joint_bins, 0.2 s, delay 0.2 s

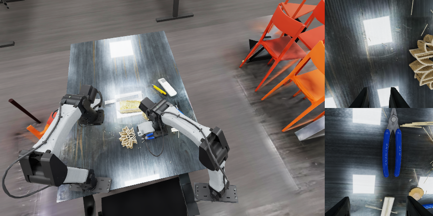R joints 51 113 101 -73 0 -62, 253 -6 129, 6 6 -100, 92 38 8, 53. L joints -4 81 73 -73 0 -11, 266 293 167, 15 -1 -99, 12 -99 3, 21. Camera -110 -42 949, 53 2 -85, 6 -100 1

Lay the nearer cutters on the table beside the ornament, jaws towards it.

128 128 128 128 128 128 139 128 128 128 128 128 128 57
